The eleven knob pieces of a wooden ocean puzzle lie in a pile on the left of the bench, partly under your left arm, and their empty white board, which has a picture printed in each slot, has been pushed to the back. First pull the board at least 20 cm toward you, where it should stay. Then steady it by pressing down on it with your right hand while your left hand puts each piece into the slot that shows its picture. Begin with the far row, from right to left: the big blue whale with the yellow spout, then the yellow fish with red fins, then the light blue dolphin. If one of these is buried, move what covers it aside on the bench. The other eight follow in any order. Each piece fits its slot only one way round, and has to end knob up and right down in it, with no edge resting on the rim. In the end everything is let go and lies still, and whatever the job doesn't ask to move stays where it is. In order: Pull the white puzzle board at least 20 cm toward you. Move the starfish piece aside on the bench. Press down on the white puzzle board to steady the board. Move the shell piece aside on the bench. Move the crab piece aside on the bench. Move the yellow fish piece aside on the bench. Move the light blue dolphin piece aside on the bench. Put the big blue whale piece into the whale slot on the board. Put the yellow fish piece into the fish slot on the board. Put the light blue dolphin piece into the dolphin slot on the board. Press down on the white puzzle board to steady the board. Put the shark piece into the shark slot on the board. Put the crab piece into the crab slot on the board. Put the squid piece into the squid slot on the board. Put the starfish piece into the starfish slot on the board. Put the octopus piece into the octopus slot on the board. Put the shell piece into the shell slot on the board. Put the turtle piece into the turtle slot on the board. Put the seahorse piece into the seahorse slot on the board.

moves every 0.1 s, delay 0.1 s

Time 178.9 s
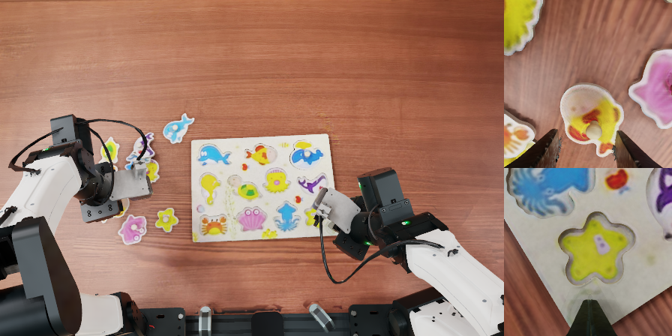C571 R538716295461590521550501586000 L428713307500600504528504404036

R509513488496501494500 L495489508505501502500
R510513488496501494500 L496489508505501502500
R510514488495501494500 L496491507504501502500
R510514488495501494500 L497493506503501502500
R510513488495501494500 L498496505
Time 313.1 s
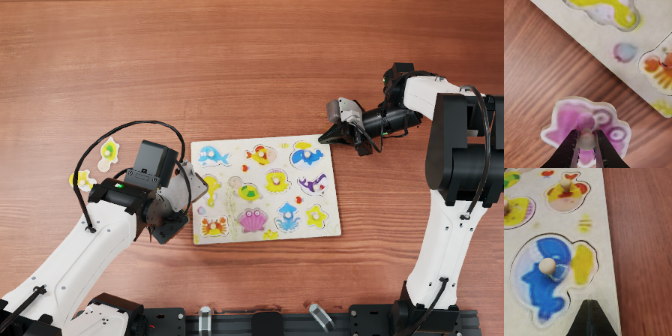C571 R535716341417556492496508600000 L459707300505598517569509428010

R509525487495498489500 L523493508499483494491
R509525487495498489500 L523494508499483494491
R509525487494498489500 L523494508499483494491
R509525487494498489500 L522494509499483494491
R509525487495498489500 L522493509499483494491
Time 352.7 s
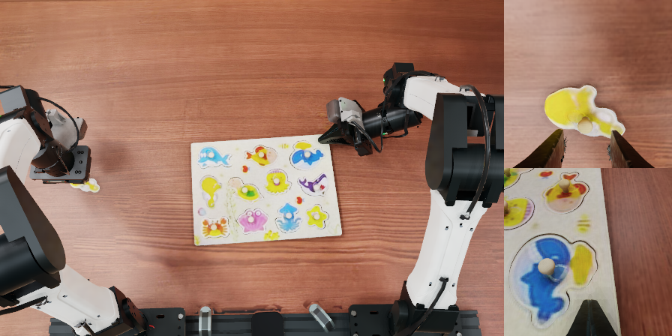C571 R535716341417555492496508600000 L410711321499600506600501499029

R509525487494497489500
R509525487495498489500
R509525487495498489500
R509525487494498489500
R509525487495497489500
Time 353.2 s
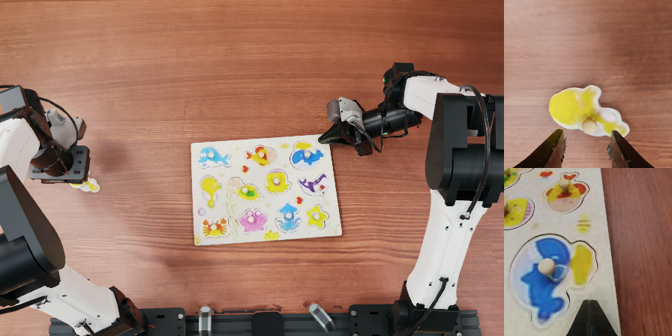C571 R535716341417555492496508600000 L409711321498600505600502498029

R509525487495497489500 L498501500
R509525487495498489500 L497503500499500500500
R509525487495498489500 L498508499498500499500
R509525487494498489500 L500510498497500499500
R509525487495498489500 L501510496496500498500
R509525487495498489500 L501506497
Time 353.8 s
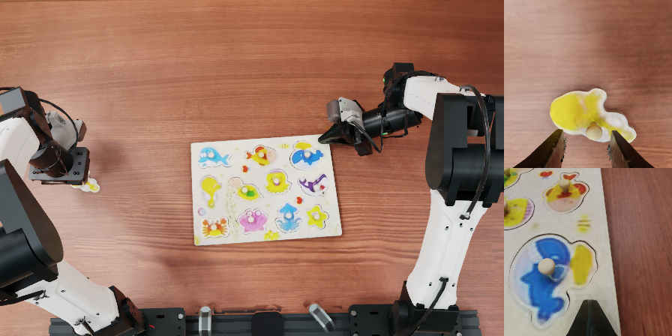C571 R535716341417555492496508600000 L408713321499600503600501498029

R509525487495497489500 L502506498
R509525487495498489500 L502506497498500499500
R509525487495498489500 L503508496497500498500
R509525486494498489500 L503509495496500498500
R509525487495497489500 L503505496
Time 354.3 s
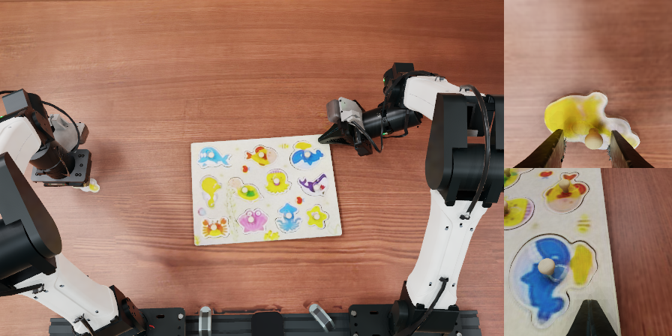C571 R535716341417555492496508600000 L409716320500600500600500498029

R509525487495498489500 L502502498
R509525487495498489500 L502500498
R509525487494498489500 L502500498
R509525487494498489500 L502500498
R509525487495497489500 L502500498
R509525487495498489500 L502500498
R509525487495498489500
R509525487494498489500 L501500499500500500471
R509525487495497489500 L501500500500500500471
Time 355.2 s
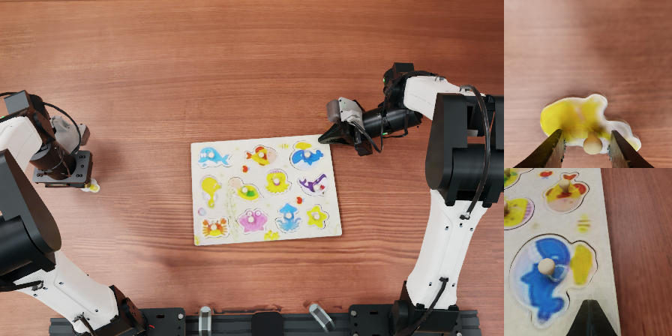C571 R535716341417555492496508600000 L409717320501600499600499498020

R509525487495497489500 L501500499500500500491
R509525487495498489500 L501500499500500500491
R509525487495498489500 L501500499500500500491
R509525487494498489500 L500492502502500501491
R509525487495497489500 L498485504505500502491
R509525487495497489500 L496471509510500504491
R509525487495498489500 L495459512514500506491
R509525487495498489500 L510461510513504506491
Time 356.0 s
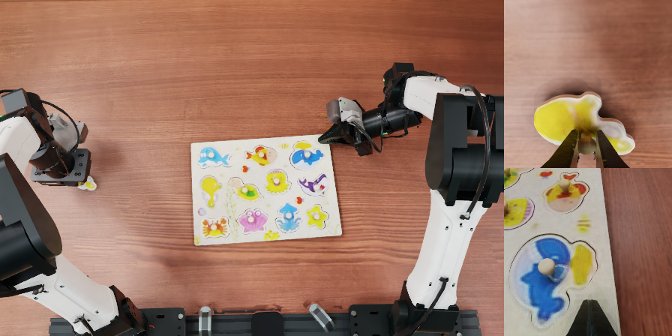C571 R535716341417555492496508600000 L408713321499600503600501498010

R509525487494498489500 L527471506510508504491
R509525486495497489500 L535485500505509502491
R509525487495498489500 L540495496502510500491
R509525487495498489500 L541498495502510499491
R509525487494498489500 L542499495502509499491
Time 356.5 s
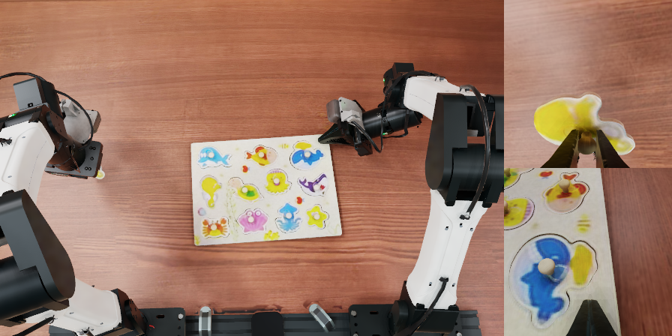C571 R535716341417555492496508600000 L418705323496599513599506486010

R509525487495497489500 L543498495502510499491
R509525487495498489500 L544499495501510499491
R509525487495498489500 L539500495501509498491
R509525487494498489500 L539500495501509498491
R509525487495497489500 L540500493501510498491
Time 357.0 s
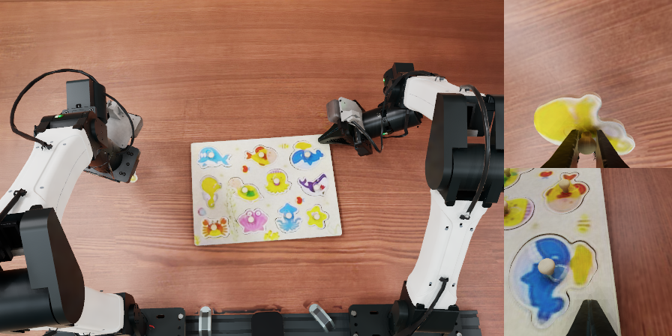C571 R535716341417555492496508600000 L435705322498599514595506469010

R509525487495497489500 L535499494501508498491
R509525487495498489500 L536500494501509498491
R509525487495498489500 L539500493500511498491
R509525487494498489500 L531500493500509498491
R509525487495497489500 L531501493500509499491
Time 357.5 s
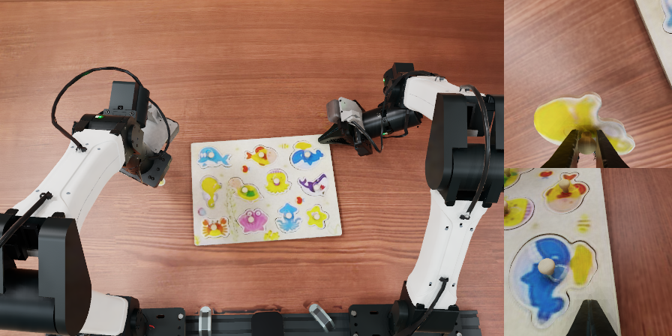C571 R535716341417555492496508600000 L450705321501599513588505454010

R509525487495497489500 L535501493500511499491
R509525487495498489500 L540502493499514499491
R509525487495498489500 L538502493499515499491
R509525487494498489500 L535502495499515500491
R509525487495498489500 L534501498499516500491
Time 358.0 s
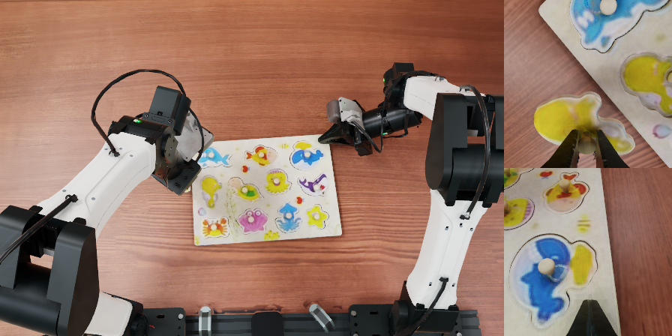C571 R535716341417555492496508600000 L464706319503599512578505438010

R509525487495497489500 L531502499499517500491
R509525487495498489500 L527504498498518501491
R509525487495498489500 L518503498499513500491
R509525486494498489500 L515505499498513500491
R509525487495497489500 L512507498497513501491
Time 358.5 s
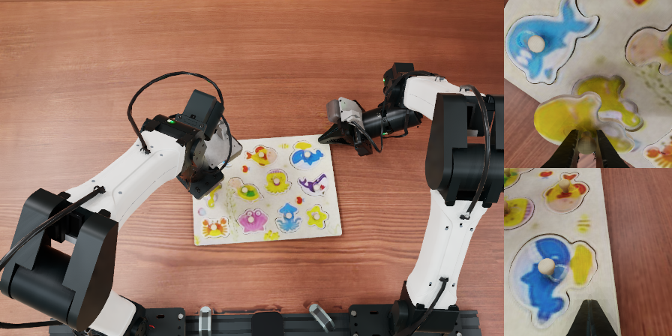C571 R535716341417555492496508600000 L473708317503600509565505424010

R509525487495498489500 L512507498497512501491
R509525487495498489500 L509507498497510501491
R509525487494498489500 L507505499498507500491
R509525487495497489500 L505506498498505500491
R509525487495497489500 L505505498498504500491
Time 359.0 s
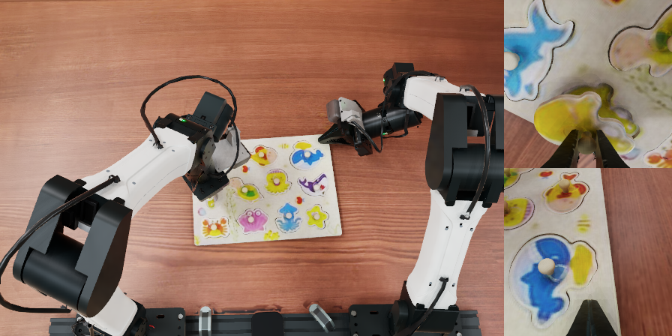C571 R535716341417555492496508600000 L475711317502600505556503417010

R509525487495498489500 L504506497497503500491
R509525487495498489500 L504507497497502500491
R509525487494498489500 L504506498497502500491
R509525487495497489500 L504503499
R509525487495497489500 L505501500
